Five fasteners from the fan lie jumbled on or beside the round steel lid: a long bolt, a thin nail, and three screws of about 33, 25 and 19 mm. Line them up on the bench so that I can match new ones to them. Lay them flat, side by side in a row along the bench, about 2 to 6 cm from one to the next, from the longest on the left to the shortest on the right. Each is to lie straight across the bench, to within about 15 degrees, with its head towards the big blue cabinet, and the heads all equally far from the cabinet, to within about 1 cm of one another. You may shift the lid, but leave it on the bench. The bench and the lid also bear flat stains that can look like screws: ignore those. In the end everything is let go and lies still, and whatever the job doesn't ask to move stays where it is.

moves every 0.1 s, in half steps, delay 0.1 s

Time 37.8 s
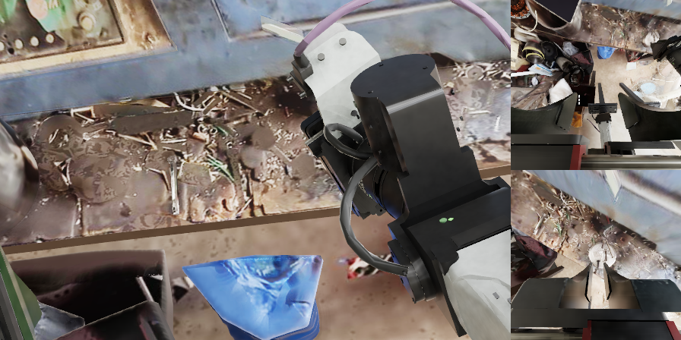C567 R491668321458564564583498556021 L434608274490587548598499522087

R505516494
R503520493494500498500
R505522491493500497500
R505524491493500497500
R505528491491500495500
R505530491491500495500
R505530491490500497500
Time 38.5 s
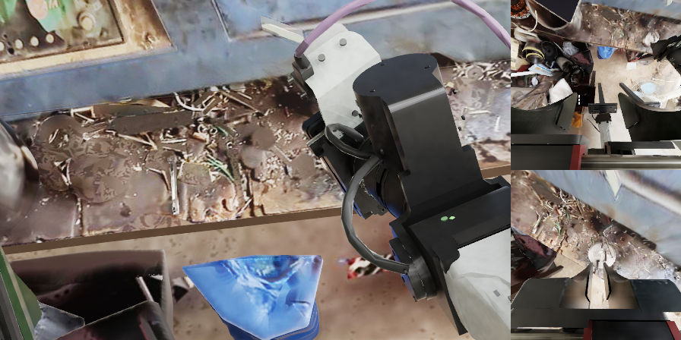C567 R491669321458565564583498556021 L434608274490587548598499522087

R505528491490502497500
R505528491490502497500
R505528491490502497500
R505528491493502497500
R505526491493502497500
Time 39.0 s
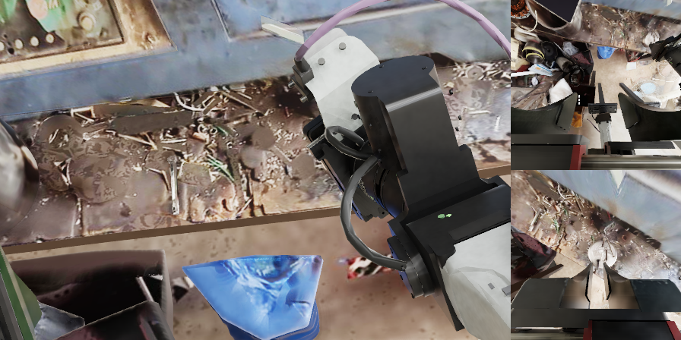C567 R491671321458566562582498557021 L434608274490587548598499522087

R505526491493502497500
R506528489490502497500
R506530489490502497500
R506530489490502497500
R506530489490502497500
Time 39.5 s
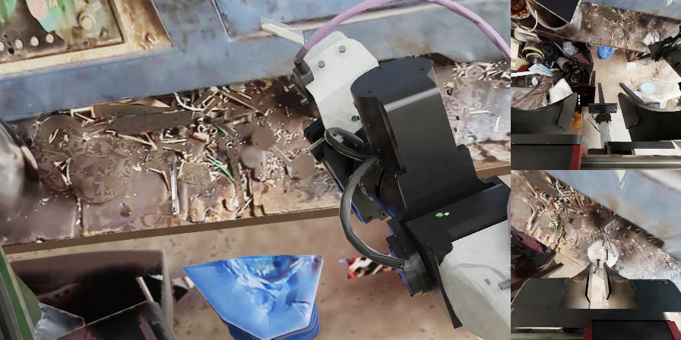C567 R491672320459567561582499557021 L434608274490587548598499522087

R506528489490502497500
R506528489490502497500
R506530489490502497500
R506532489490502497500
R500500500500500500500
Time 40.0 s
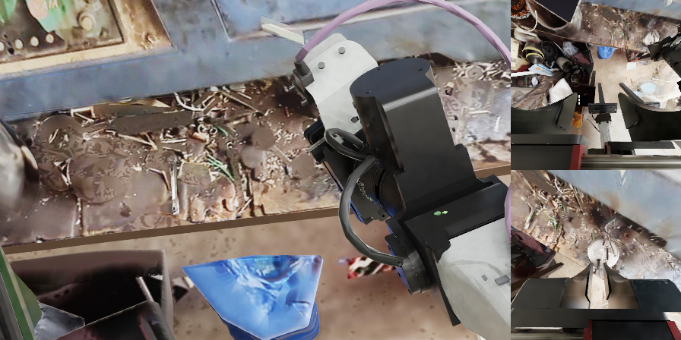C567 R491673321459568561582499557021 L434608274490587548598499522087

R500500500
hold
hold
R501502498500500500480
R501502498500500500480
R501502498500500500492
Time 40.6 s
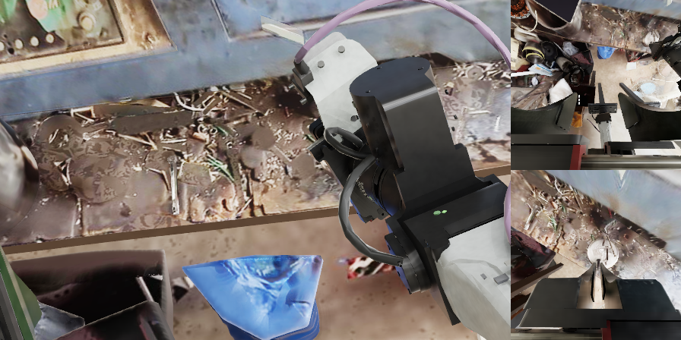C567 R491673321459567561582499557006 L434608274490587548598499522087

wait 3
R499472502506500502497
R498440506516500505497
R497426503519502508497
R496422499519502508497
R479452475509514508497
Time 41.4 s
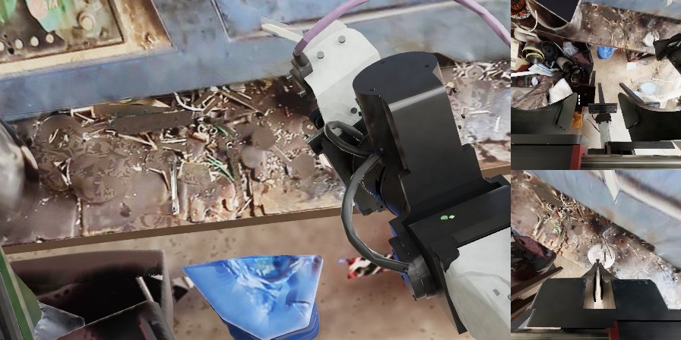C567 R490664322457560567582496556004 L434608274490587548598499522087

R460484454498524509497
R431504452487546507497
R417512463479566506497
R423522512482584503497
R438534558486596499497
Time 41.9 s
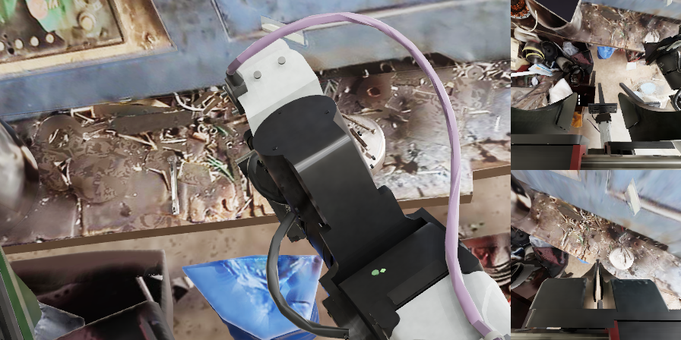C567 R471659316463559572590504543004 L434608274490587548598499522087

R471558574489586494497
R494570567492570494497
R519566534495548491498
R525554510494532488497
R525542495494522488497
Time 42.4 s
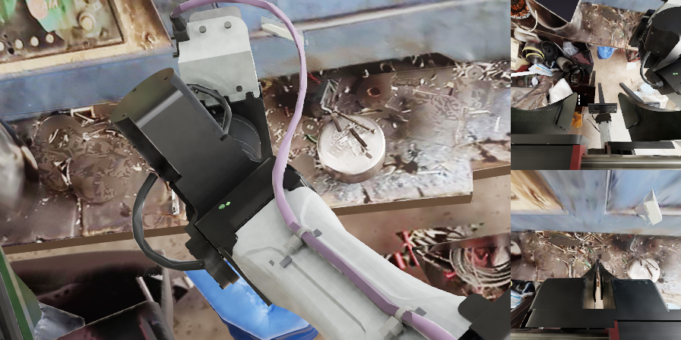C567 R464668329488563577599506511004 L434608274490587548598499522087

R521536494494516488497
R512534494495510491497
R505532494496504492498
R505526494498504493497
R504522495498504493498
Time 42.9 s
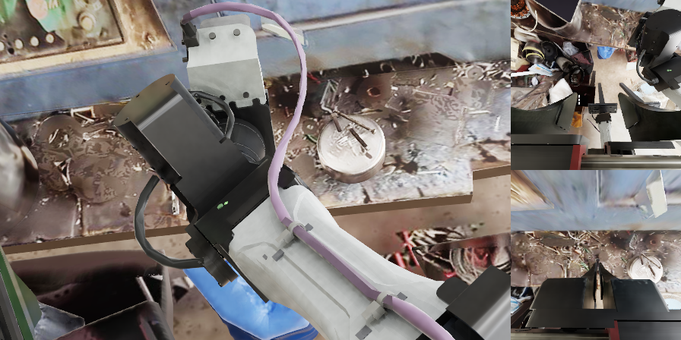C567 R465671329491564576600505507004 L434608274490587548598499522087

R504522495498504493498
R505522494498504493498
R505520494498504493498
R505520494498504493498
R505520494498504493498
R505520494498504493498
R505520494498504493498
R505520494498504493498
R504516495499504494498
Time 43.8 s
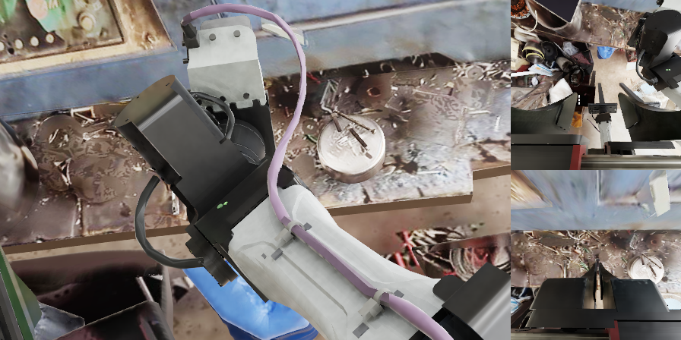C567 R465673329492565576600504507004 L434608274490587548598499522087

R505510497501504496498
R504504498
R506502499
R506502499
R504502498
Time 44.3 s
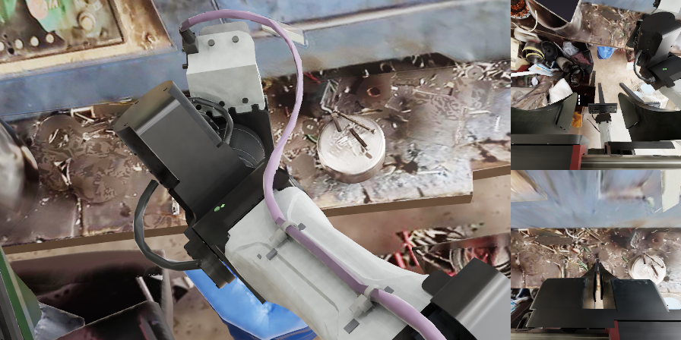C567 R465674329493565576600503507004 L434608274490587548598499522087

R504502498
R504502498
R504502498
R504502498
R504502498
R503502497
R503502497
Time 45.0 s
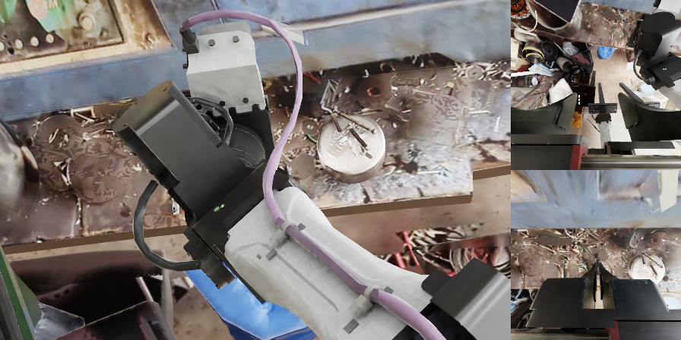C567 R465674329494565576600502506004 L434608274490587548598499522087

R501504498
R501504498
R503506493497500497498
R504508488495500496498
R504512488494500495498
R506514489494500495498
R508516491494500495498
R509520489492500494498
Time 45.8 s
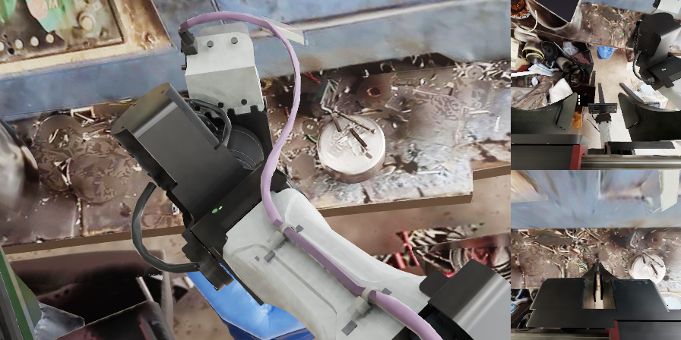C567 R465674329494564576600502506003 L434608274490587548598499522087

R509520489492500494498
R509522489492500494498
R509522489492500494498
R509522489492500494498
R509520489492500494498
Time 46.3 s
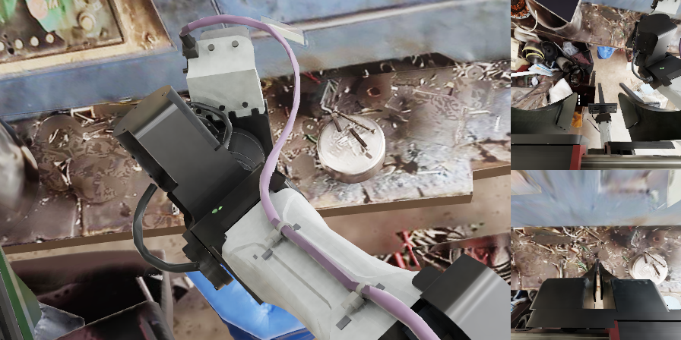C567 R465676328494565575600501506003 L434608274490587548598499522087

R509520489492500494498
R509520489492500494498
R509522489492500494498
R509520489492500494498
R509520489492500494498
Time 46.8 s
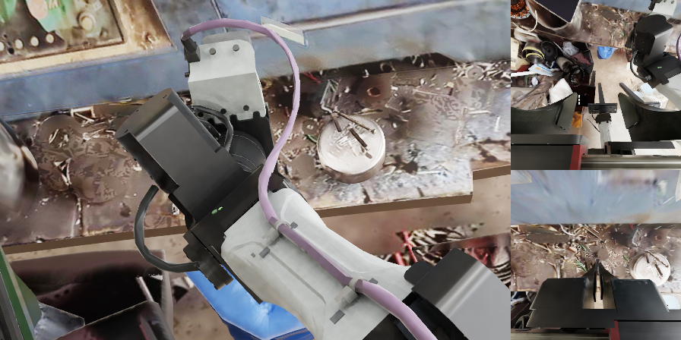C567 R465678328495567574600500506003 L434608274490587548598499522087

R509520489492500494498
R509520489492500494498
R509520489492500494498
R509520489492500494498
R509522489492500494498
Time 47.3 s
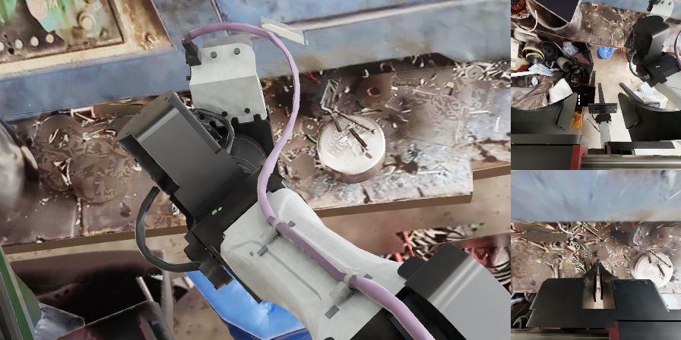C567 R465679328496567574600499506004 L434608274490587548598499522087

R510524488492500494498
R500500500500500500498
hold
hold
hold
R500500500500500500521
R500500500500500500521
R500500500500500500517
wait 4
R497470503505500504500
R494440508511500509500
R494410479516500515500
R493382451522498520500
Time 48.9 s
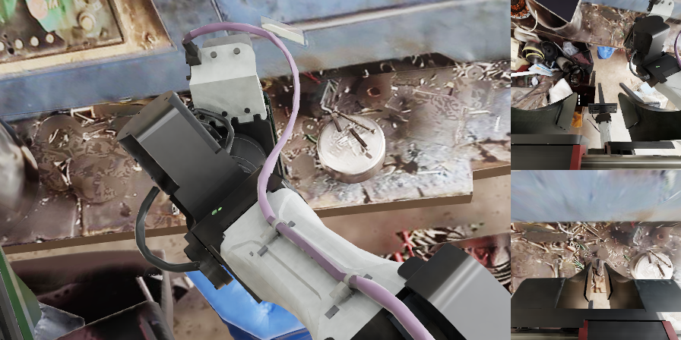C567 R465677328495566575600500506024 L434608274490587548598499522087

R517386454522488518500
R537408476522480510500
R579448495509462495524
R611476497499444482524
R607470520505426484514
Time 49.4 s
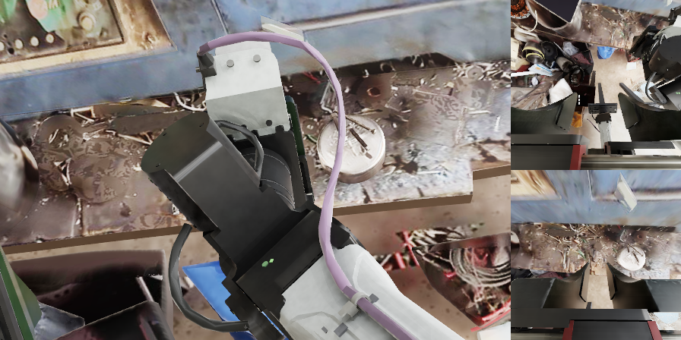C567 R473664321486560579599503515041 L434608274490587548598499522087

R583454537516414493500
R543456542518420499500
R514464534517430501500
R487482516512446502500
R472494506506460502500
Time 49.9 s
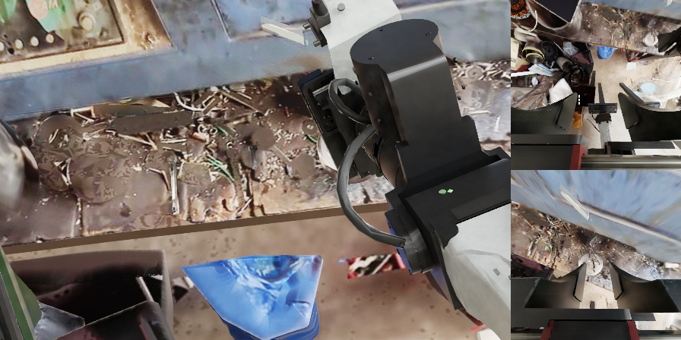C567 R494662329464560572588497547048 L434608274490587548598499522087

R473502504502472504500
R481502505502482504500
R491506498497490503500
R499514492493494499500
R501510493494496501500
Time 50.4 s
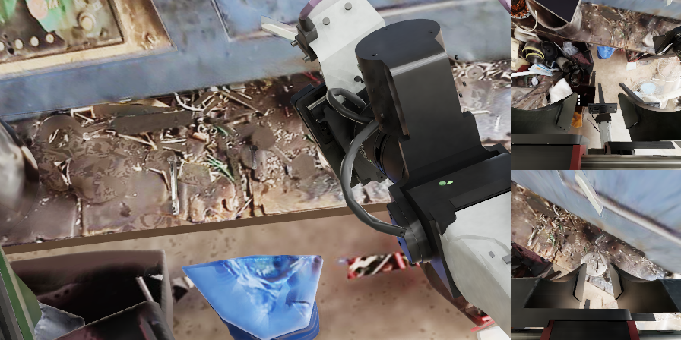C567 R492666328460562567585497553048 L434608274490587548598499522087

R499506494494494501500
R499502494496494502500
R499500494496494502500
R499500494496494502500
R499500494496494502500
R499500494496494502500
R499500494496494502500
R499500494497494500500
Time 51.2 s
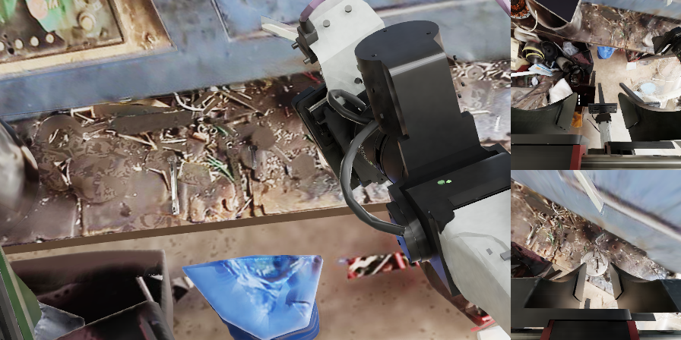C567 R492667328460563566585498553048 L434608274490587548598499522087

R497498497
R496496499
R497494500
R496494502
R496494502
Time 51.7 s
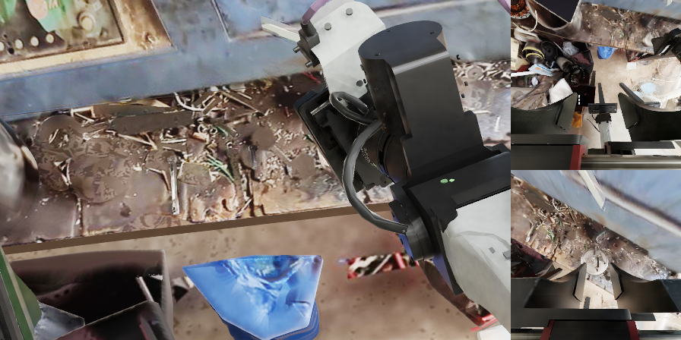C567 R492668327459564565584498555048 L434608274490587548598499522087

R496492502
R496494502
R496494502
R496492502
R496492502
R496492502
R496492502
R496492502
R496494502
R497494503
R499496502
R499496502
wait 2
R501502498500500500469
